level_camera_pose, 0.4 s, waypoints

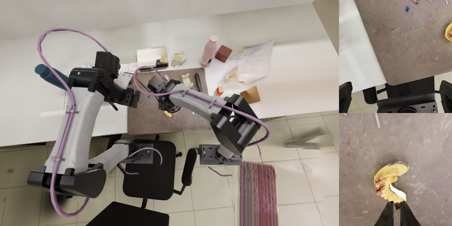R -30 670 207, -6 100 8, 100 6 -2, 6. L -209 529 200, 1 99 15, 98 2 -22, 89. Camera 748, -4 97 25, 100 4 0
R492668302494600508600506498006 L448632300501599515598502478089

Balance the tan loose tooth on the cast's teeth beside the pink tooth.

R489671303497599511600504492004 L449630300504598518597500477090
